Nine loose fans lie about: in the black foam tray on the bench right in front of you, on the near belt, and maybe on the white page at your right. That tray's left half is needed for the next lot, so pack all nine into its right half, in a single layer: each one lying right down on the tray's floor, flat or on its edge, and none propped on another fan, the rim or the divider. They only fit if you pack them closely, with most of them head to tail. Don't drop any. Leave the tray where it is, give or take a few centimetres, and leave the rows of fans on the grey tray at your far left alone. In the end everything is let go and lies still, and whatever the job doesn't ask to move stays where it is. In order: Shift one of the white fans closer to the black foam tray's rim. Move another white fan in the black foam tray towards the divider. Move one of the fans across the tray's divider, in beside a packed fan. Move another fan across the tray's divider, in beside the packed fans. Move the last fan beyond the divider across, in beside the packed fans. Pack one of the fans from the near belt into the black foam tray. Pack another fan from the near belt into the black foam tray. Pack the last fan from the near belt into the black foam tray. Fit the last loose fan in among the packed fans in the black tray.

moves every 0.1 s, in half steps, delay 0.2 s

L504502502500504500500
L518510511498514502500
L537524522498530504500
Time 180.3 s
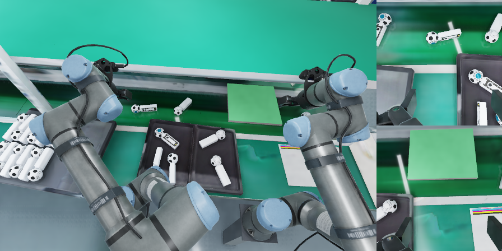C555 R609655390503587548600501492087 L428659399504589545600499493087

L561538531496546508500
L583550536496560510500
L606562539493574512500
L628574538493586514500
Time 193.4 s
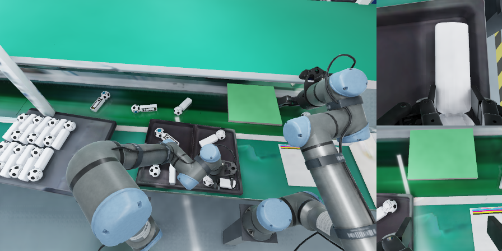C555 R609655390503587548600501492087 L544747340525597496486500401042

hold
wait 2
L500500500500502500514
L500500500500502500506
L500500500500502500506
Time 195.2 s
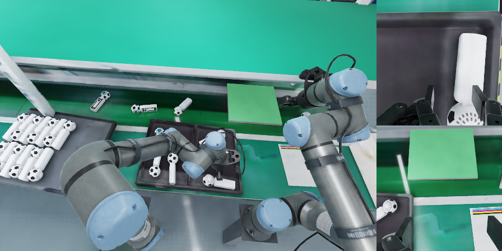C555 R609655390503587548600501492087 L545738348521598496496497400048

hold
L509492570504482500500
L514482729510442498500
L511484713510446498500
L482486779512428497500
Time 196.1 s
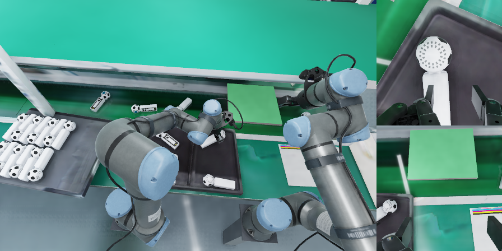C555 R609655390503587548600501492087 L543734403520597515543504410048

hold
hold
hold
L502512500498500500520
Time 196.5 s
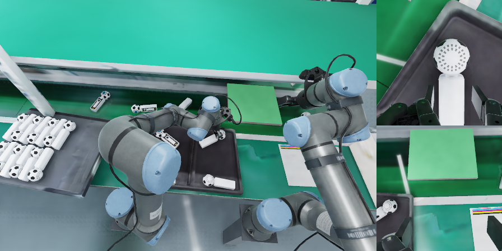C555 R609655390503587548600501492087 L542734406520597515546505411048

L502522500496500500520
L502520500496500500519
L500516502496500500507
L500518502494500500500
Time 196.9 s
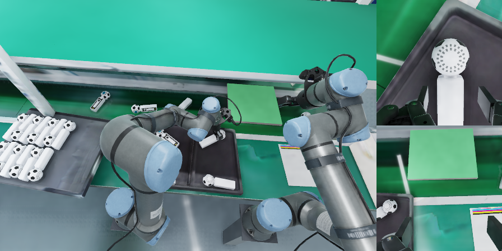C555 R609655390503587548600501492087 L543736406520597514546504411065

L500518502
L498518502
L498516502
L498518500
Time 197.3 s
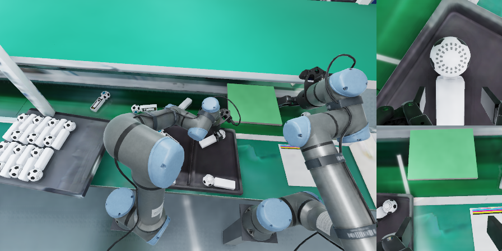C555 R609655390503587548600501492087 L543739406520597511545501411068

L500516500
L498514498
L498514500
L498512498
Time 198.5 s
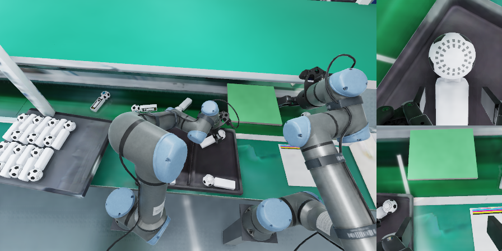C555 R609655390503587548600501492087 L543745406520597511545501411068

L500506500
L498506500
L498506498
L498508498
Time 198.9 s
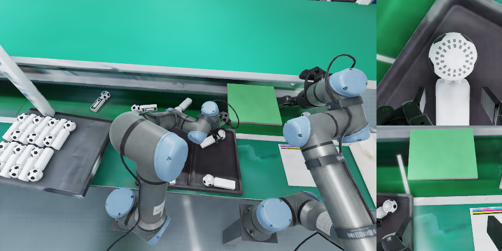C555 R609655390503587548600501492087 L543746406520597511545501411068

L500506500
L500508500
L500506500
L500506500
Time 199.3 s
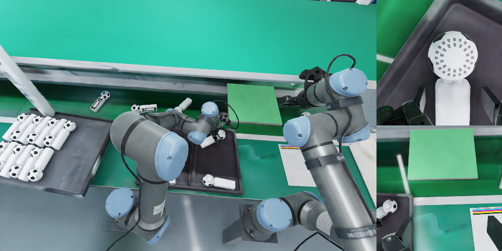C555 R609655390503587548600501492087 L543747406520597511545501411068

L498504498
hold
hold
hold
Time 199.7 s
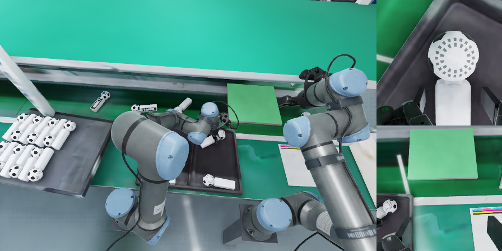C555 R609655390503587548600501492087 L543748406520597511545501411068

hold
L500500500498500500460
L500498500498500500460
L500498502500500500460
L500498502500500500460
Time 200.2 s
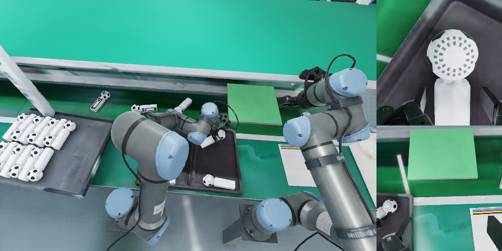C555 R609655390503587548600501492087 L543748406520597511545500411060

L500498502500500500460
L500500498500500500460
L500484500500500500460
L500468500
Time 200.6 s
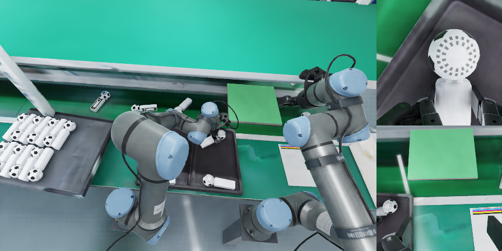C555 R609655390503587548600501492087 L542748406520597510545500411042

L500456500500494500490
L500454502502488500490
L496466502502474502490
L494478502502466502490
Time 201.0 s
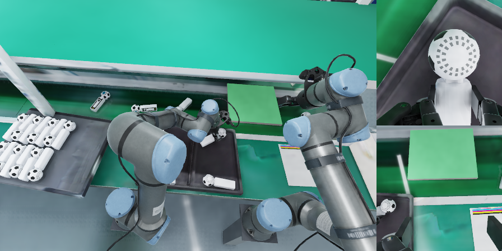C555 R609655390503587548600501492087 L542743406520597511547500412042

L492490502504460502490
L492490502504460502490
L488492499504460502490
L486490501502460502490
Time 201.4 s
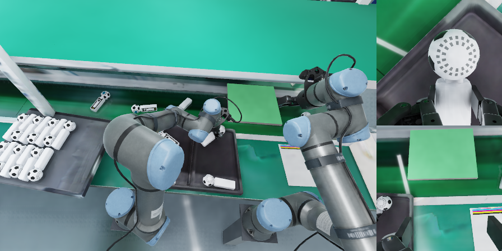C555 R609655390503587548600501492087 L541739407516597517565503424042

L486490501502460502490
L486490501502460504490
L486488501504460504490
L484488501504460502490
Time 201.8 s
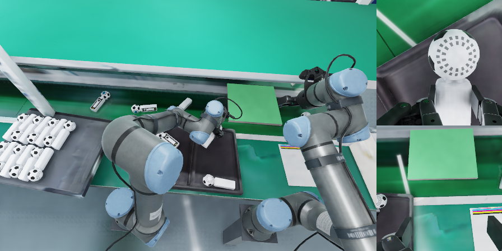C555 R609655390503587548600501492087 L538737407508597522584505446042

L490492502502474500490
L496496500500488500490
hold
hold
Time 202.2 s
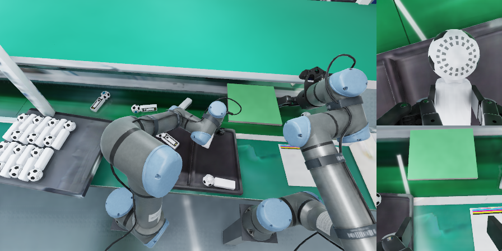C555 R609655390503587548600501492087 L536736407503597524592507461042

hold
hold
L468496505494484496490
L409488510484452489490
L385484511481440485490
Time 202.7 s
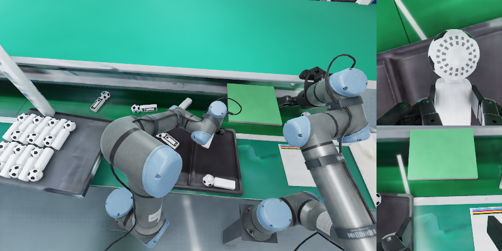C555 R609655390503587548600501492087 L536736407503597524592507462042

L426488505486460489490
L478498499496488496490
hold
hold
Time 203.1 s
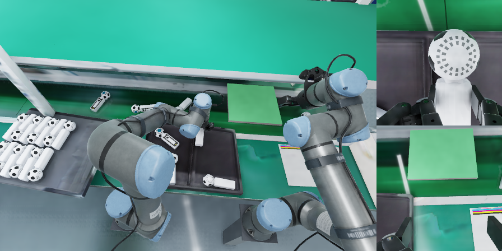C555 R609655390503587548600501492087 L521733409504599516599498488042

hold
hold
L500512498
L500522498504500502490
L500520500
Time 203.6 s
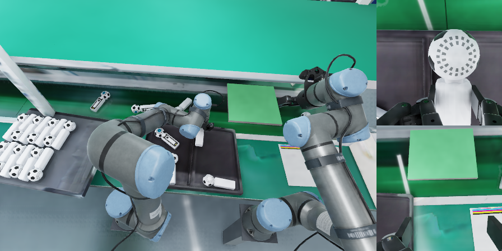C555 R609655390503587548600501492087 L521734408504599516599498488042

L498520500
L498520500502500500490
L498522500
L500520500504500502490
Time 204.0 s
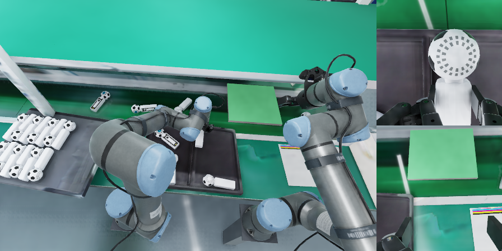C555 R609655390503587548600501492087 L521737408503598518599499488042

L500518500
L500520498
L498512500
L500512500
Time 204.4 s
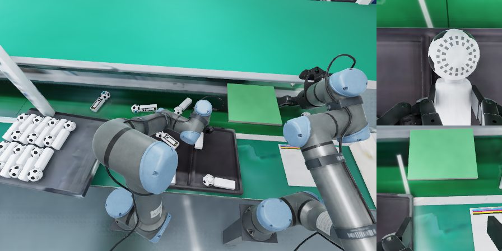C555 R609655390503587548600501492087 L521740408502598520599500488042

L500512500
L500514500
L500510500
L500510500
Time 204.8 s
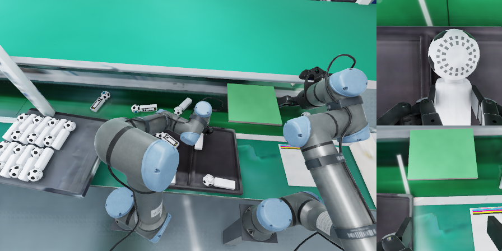C555 R609655390503587548600501492087 L521742408502598520599500488042

L500510500
L498512498
L500508500
L498508500
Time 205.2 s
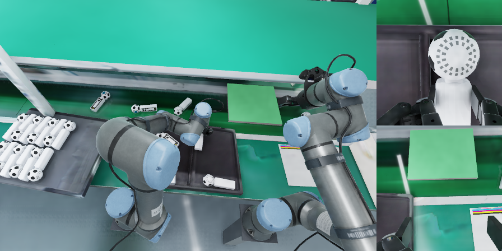C555 R609655390503587548600501492087 L521744408502598520599500488042

L500506500
L500506502
L498508500
L498508502
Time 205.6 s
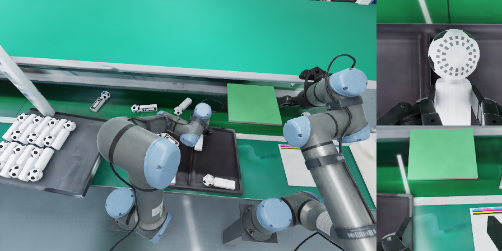C555 R609655390503587548600501492087 L521745408502598520599500488042

L496506502
L496506502
L496506502
L498506502
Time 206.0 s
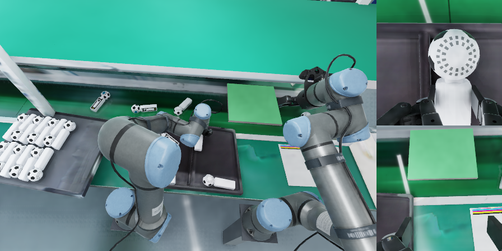C555 R609655390503587548600501492087 L521746408502598520599500488042

L496506502
L496506502
L496506502
L496506502
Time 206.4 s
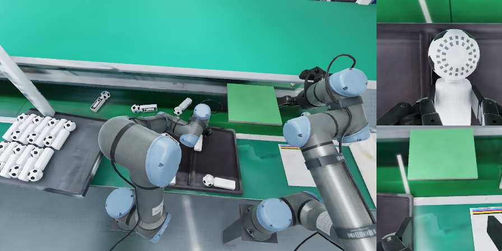C555 R609655390503587548600501492087 L520747409502598520599500488042

L496506502
L498504502
hold
hold
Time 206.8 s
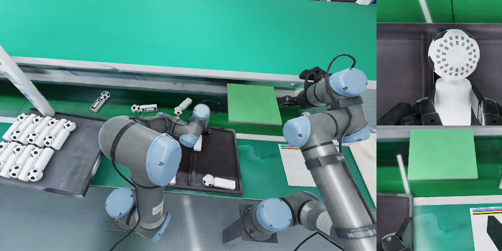C555 R609655390503587548600501492087 L520747409502598520599500488042

hold
L500500500500500500514
L500500500502500500506
L500500500502500500506
L498500500
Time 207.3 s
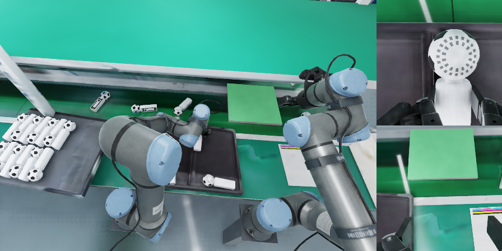C555 R609655390503587548600501492087 L520747409502598520599500488045

L500490500
L500480500
L492466498500492498500
L484460495500484498500
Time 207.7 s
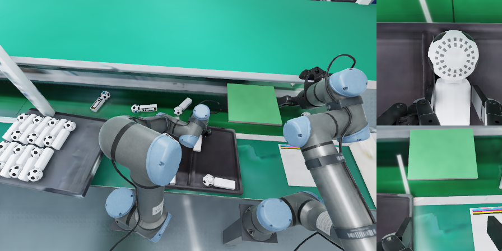C555 R609655390503587548600501492087 L520746409502598520599500488048

L464456488502476498500
L451458484502472498500
L460472488502480498500
L484488495500490500500
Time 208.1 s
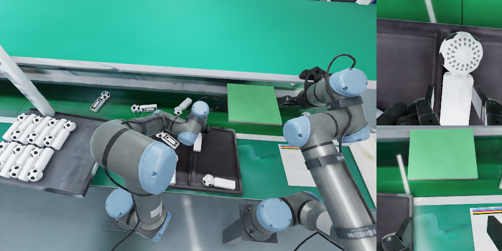C555 R609655390503587548600501492087 L516740407501598521600499498048

hold
hold
hold
hold
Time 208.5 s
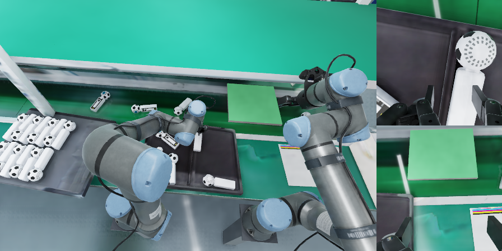C555 R609655390503587548600501492087 L512738406500598521600499505048

L480498505498490498500
L429496511490462494500
L367492514480428489500
L325488508475400485500
L320486494473392485500
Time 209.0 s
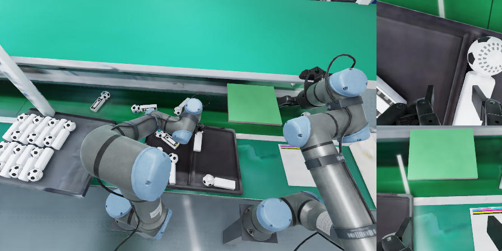C555 R609655390503587548600501492087 L505737407499599517598497519048

L347486483475402487500
L399490482482432491500
L454496490492468496500
L490500496498492498500
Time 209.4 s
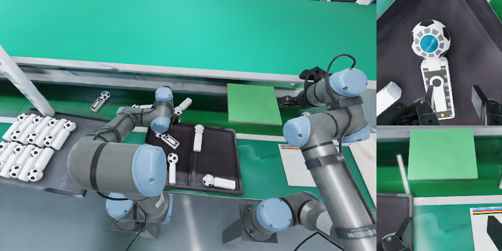C555 R609655390503587548600501492087 L475735407502600501568498573048

hold
hold
hold
hold
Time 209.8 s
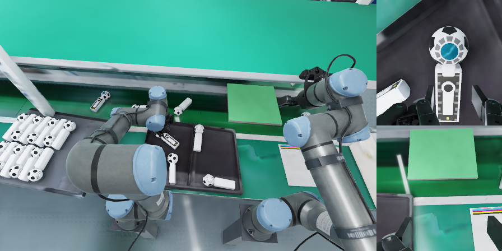C555 R609655390503587548600501492087 L472734406504600499562498579048

L498510500502500502520
L496520500502500504520
L496520500502500504519
L498518500500500504507
L500520500
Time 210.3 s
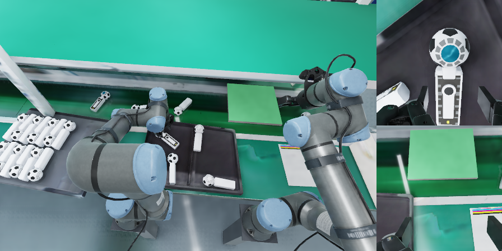C555 R609655390503587548600501492087 L472736406502600500562498579065

L500520498
L500520498500500502500
L500516498
L500518498
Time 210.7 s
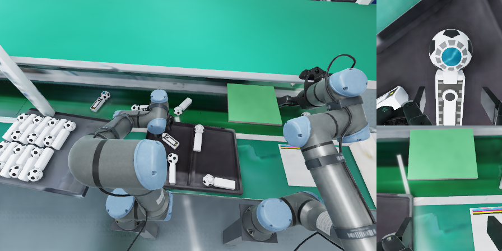C555 R609655390503587548600501492087 L471740406501600500562499579068

L500516498
L500516500
L500514500
L500512500
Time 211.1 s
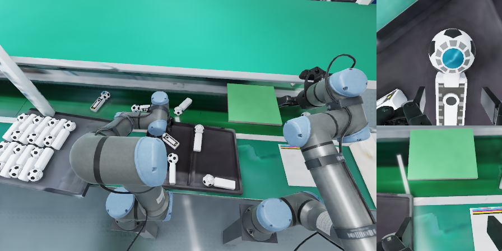C555 R609655390503587548600501492087 L471742406500600500562500579068

L500512498
L500510498
L500510498
L500508500
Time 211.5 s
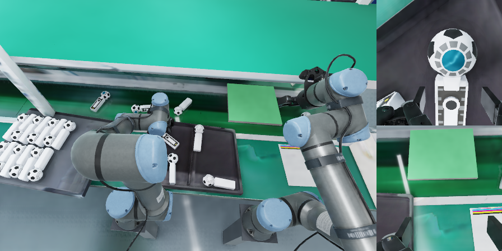C555 R609655390503587548600501492087 L471745406500600500562500579068

L500508500
L500506500
L500506498
L500506498
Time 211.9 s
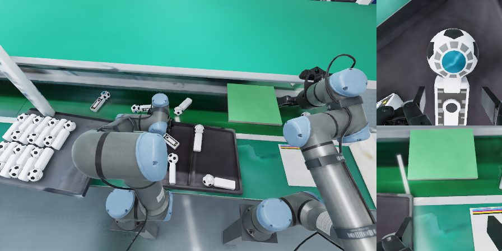C555 R609655390503587548600501492087 L471746406500600500562500579068

L500508498
L500508500
L500506500
L500504500
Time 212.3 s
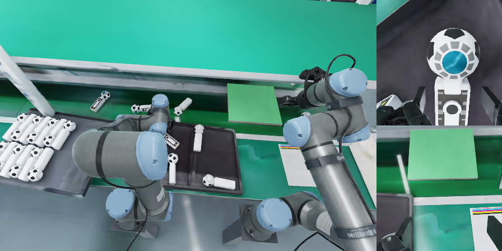C555 R609655390503587548600501492087 L471747406500600500562500579068

L500506498
L500508498
L500508498
L500506500
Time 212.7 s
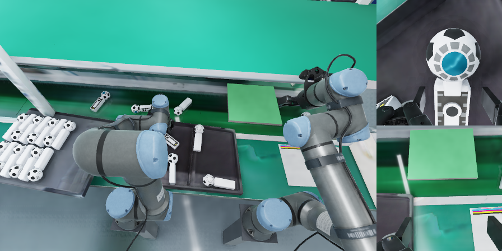C555 R609655390503587548600501492087 L471748406500600500562500579068

hold
hold
hold
hold
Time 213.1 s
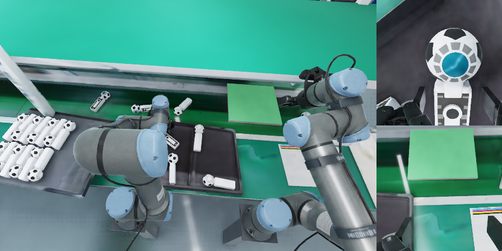C555 R609655390503587548600501492087 L471749406500600500562500579068

L500500498500500500460
L500500498500500500460
L500498500500500500460
L500498500500500500460
L500498500500500500460
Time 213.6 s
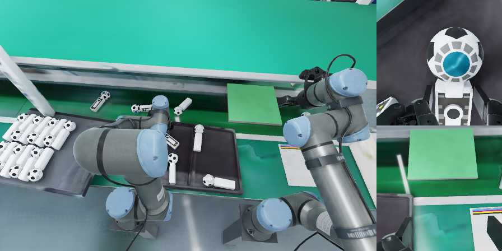C555 R609655390503587548600501492087 L471749406500600500562500579042

L500498502502500500460
L500486502502500500460
L500474500
L502456496500502502490
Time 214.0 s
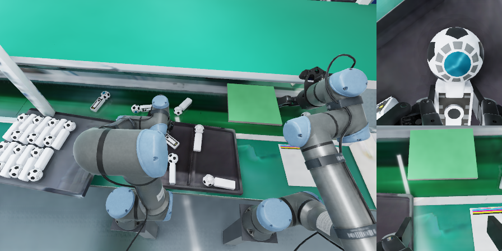C555 R609655390503587548600501492087 L471748406500600500562500579042

L506444498500504504490
L529440481500512510490
L550440466501518514490
L541464470502514510490
